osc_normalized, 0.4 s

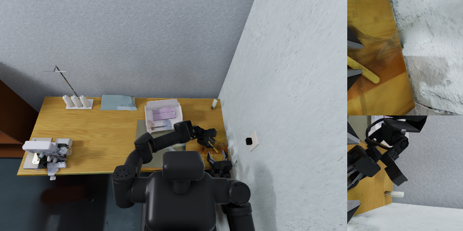R 258 -220 177, 96 16 -24, 16 -99 -2, 78. L 366 -233 19, -18 -68 -71, -97 26 0, 31. Camera -131 35 1338, 48 0 -88, 1 -100 1

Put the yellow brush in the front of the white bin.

[0.000, 0.000, 0.000, 0.000, 0.000, 0.000, -0.47, 0.007, -0.008, 0.013, -0.014, -0.009, -0.001, 1.00]
